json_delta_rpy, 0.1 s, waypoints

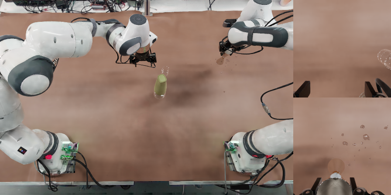R 496 -447 185, -3 -2 -100, 1 -100 2, 45. L 446 32 140, -2 -4 -100, 0 -100 4, 85. Camera -87 14 1043, 34 0 -94, 0 -100 0

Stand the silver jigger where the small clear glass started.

{"right": {"position": {"x": 4.5, "y": -38.2, "z": 4.2}, "rotation": {"roll": 1.2, "pitch": -1.8, "yaw": -0.2}, "grip": 0.06}, "left": {"position": {"x": 4.3, "y": -25.4, "z": -2.6}, "rotation": {"roll": 2.1, "pitch": -1.4, "yaw": -0.1}}}
